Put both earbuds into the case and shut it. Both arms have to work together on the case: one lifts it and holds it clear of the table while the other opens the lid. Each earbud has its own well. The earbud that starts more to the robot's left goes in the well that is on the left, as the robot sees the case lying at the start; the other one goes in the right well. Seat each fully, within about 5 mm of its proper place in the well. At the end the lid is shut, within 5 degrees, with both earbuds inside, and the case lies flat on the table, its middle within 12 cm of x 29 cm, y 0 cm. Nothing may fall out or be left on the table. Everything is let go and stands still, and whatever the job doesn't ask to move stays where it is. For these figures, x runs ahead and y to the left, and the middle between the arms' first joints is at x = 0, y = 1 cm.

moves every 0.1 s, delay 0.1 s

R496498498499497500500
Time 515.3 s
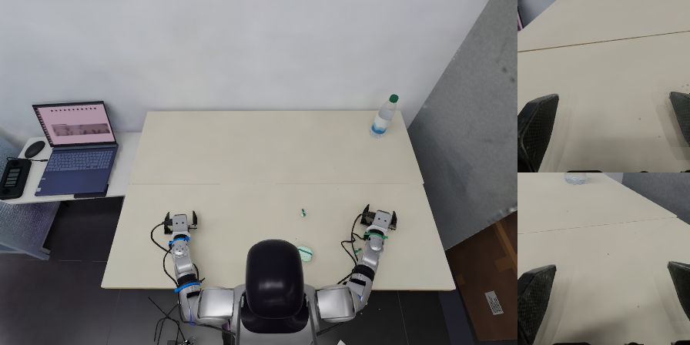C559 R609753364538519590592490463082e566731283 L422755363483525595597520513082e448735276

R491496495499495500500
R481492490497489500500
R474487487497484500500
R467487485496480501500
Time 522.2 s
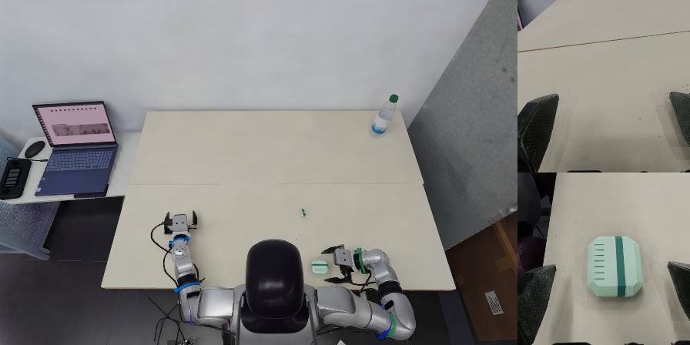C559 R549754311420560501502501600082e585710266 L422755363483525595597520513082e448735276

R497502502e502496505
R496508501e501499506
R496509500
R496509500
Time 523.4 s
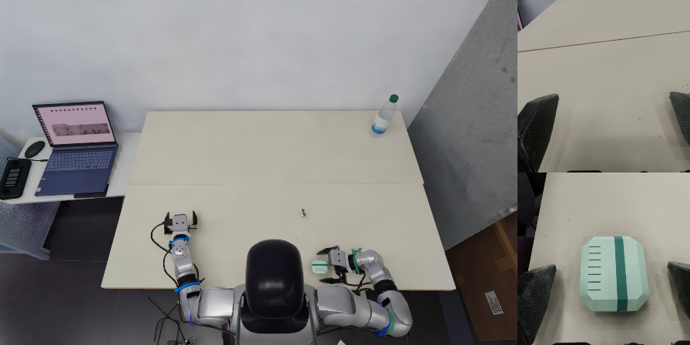C559 R546759311420560501502501600082e584712268 L422755363483525595597520513082e448735276

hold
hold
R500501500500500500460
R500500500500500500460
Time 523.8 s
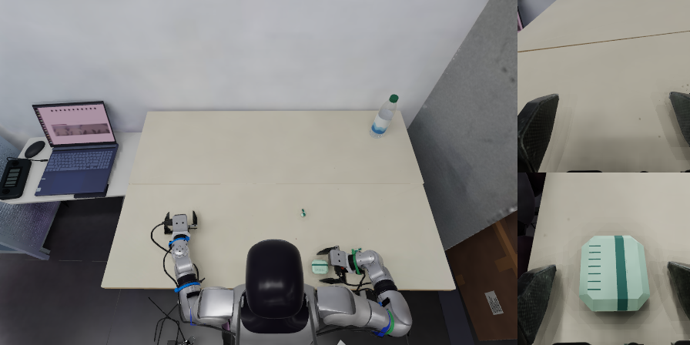C559 R546759311420560501502501600068e584712268 L422755363483525595597520513082e448735276

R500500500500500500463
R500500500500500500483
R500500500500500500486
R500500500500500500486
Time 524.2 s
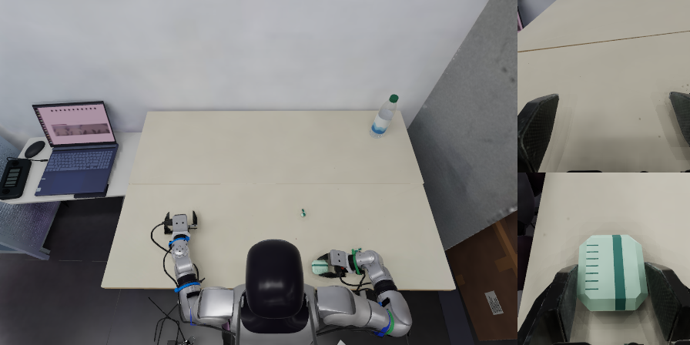C559 R546759311420560501502501600046e584712268 L422755363483525595597520513082e449735275

R500500500500500500486
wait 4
R499495501 L507500497499502500500
R498491501 L513499495498504499500
R491487507500504500490 L527497491497508498500
R485485514500507501490 L536496489496510497500
R485488513500507501490 L533496490496509497500
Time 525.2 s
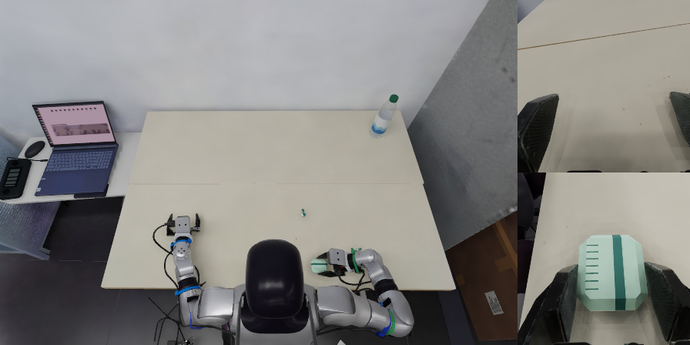C559 R543756313421561503505501600046e585711268 L428755359489529595598520505082e449735272

R480493518500509501490 L535495491496510497500
R475496523500511500490 L538496489495511497500
R471498524499512500490 L540496487495511497500
R470500523498513500490 L540495486495511496500
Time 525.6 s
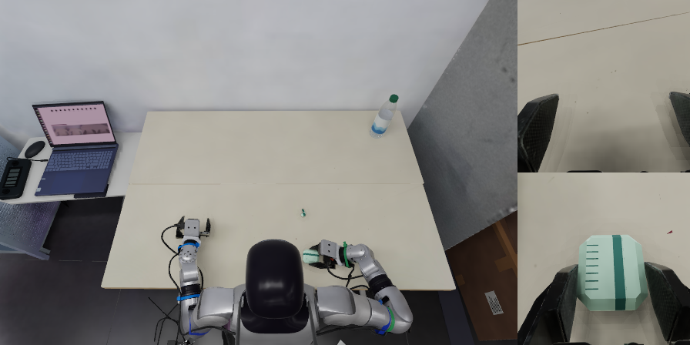C559 R535754321422561514517499599046e584713271 L440754355501535594598517493082e449735266

R468502523498514500490 L541496486495511496500
R468502524498514500490 L541496486495512496500
R469503522498513500490 L542497485495512496500
R470504523498513500490 L542497484494512496500
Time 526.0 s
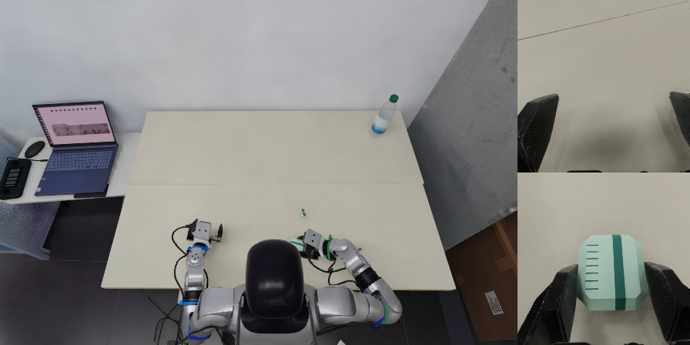C559 R524754331425560527534500594046e580719278 L453752350514540591597513479082e450734263

R470504523498513499490 L541497485494511497500
R474506519498512499490 L542498484494512497500
R477506516499510499490 L542499483494512497500
R480507515499509499490 L540499483494511497500
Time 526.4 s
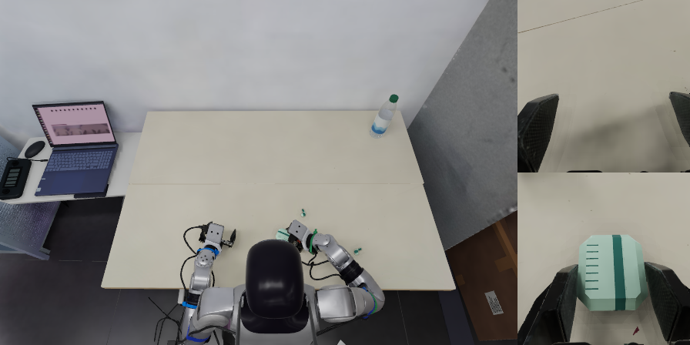C559 R514755339429560537548501588046e573725284 L467751345528545585593508465082e450734262

R488504510500505498490 L526499488496507498500
R495505505500503498490 L522499490496506498500
R497505503 L522499491496506498500
R495504504 L523500490496507498500
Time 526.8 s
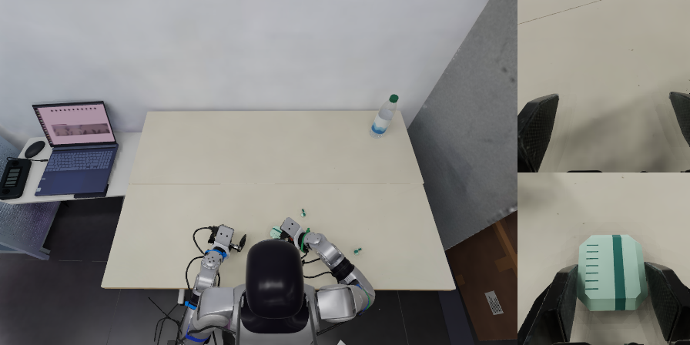C559 R511758341432562540553502585046e569728287 L475750342535548581590505458082e450734262

R495503503 L520500491497506498500
R495501503 L517500492497505498500
R495499503502500501490 L513500494498503498500
R495499502 L512500495498503498500
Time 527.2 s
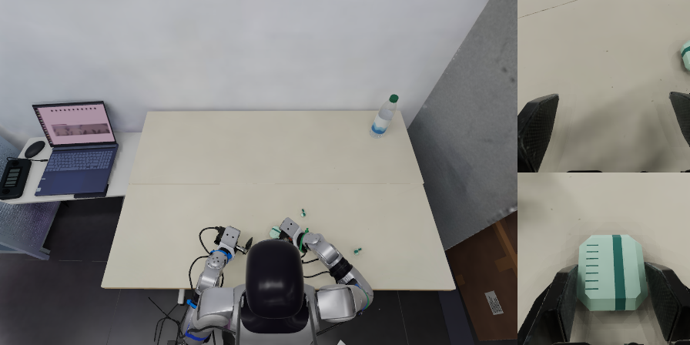C559 R511759342433562540553502585046e568728287 L481750340540550577588503453082e450735263

R496499501 L511500495498503498500
R497500501 L511500495498503499500
R497500500 L511500495498503499500
R497501500 L511500495498503498500
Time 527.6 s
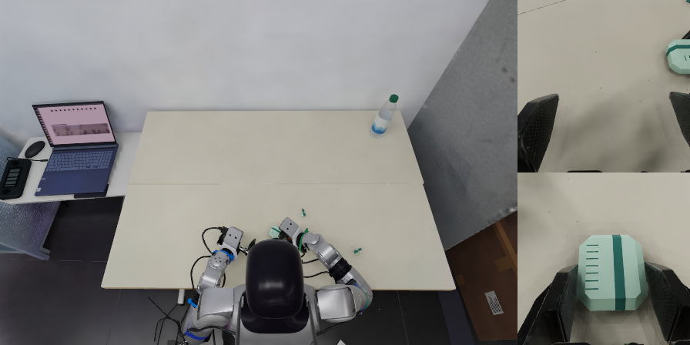C559 R510760343432561542554502584046e568729287 L484750339543550575587502450082e450735264

R497500499 L508501496498502498500
R497500499 L506501497e496498501
R498500499 L504500498e496498501
R498500499 L504500498
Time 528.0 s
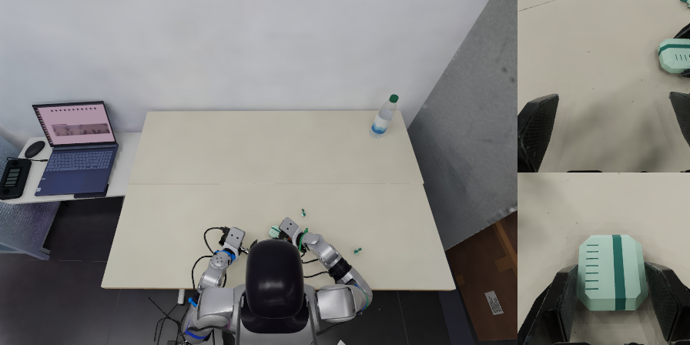C559 R510760343432561542553501584046e568729287 L484750338543551574586501449082e450735264

R498500499 L504500499
R498500499 L503500499
L502500499
hold
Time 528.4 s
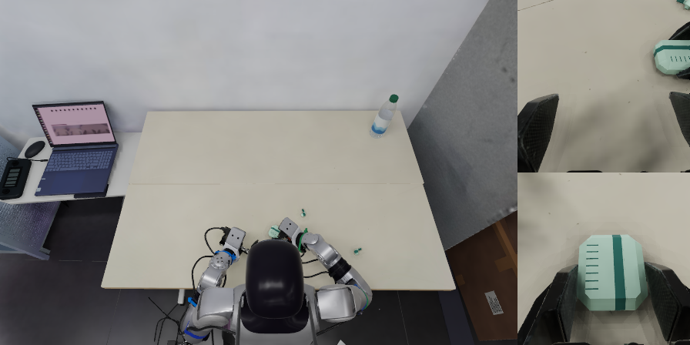C559 R510760343432561542553501585046e568729287 L485750338544551574586500449082e449735265

hold
hold
hold
hold
R500500500500500500536
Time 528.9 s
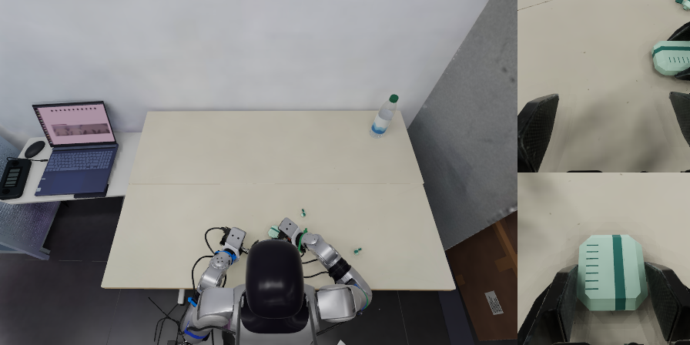C559 R510760342432561541553501585050e568729287 L485750338544551574586499449082e450735265

R500500500500500500536
R500499501500500500526
R500499501501500500507
hold
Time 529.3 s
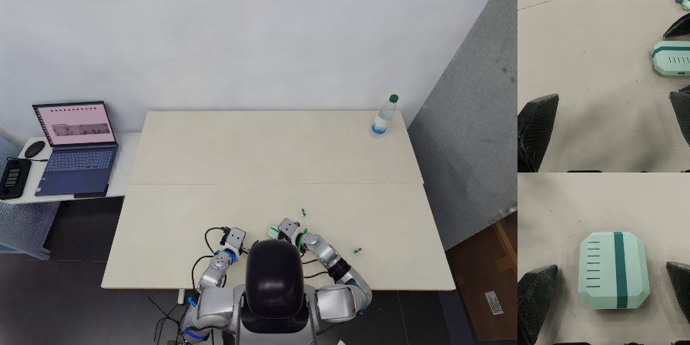C559 R510760342433561541553501585080e568729287 L485750338544551574586499449082e450735265

hold
hold
hold
hold
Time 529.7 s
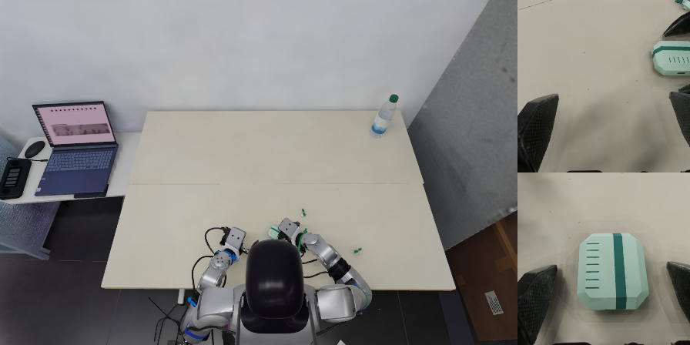C559 R510760342432561541553501585080e568729287 L485750338544551574586499449082e450735265

R500499500
hold
R504491498 L506500500
R508483496 L513500500
R516473494499497500500 L523499500499500501500
R520468493499494501500 L530498500498500502500
